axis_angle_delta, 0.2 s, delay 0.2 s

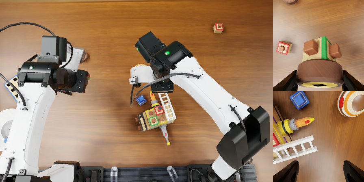R 310 -55 157, 15 -4 -99, 99 2 15, 56. L 302 218 191, 30 -12 -95, -22 -98 5, 51. Camera 33 30 903, 31 0 -95, -2 -100 0

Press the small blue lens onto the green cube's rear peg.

right position: -2.2 5.5 -3.1; rotation: -0.31 0.20 0.93 22.3; gripper: 5.5
left position: 0.0 0.0 0.0; rotation: 0.18 0.57 -0.80 0.1; gripper: 4.1
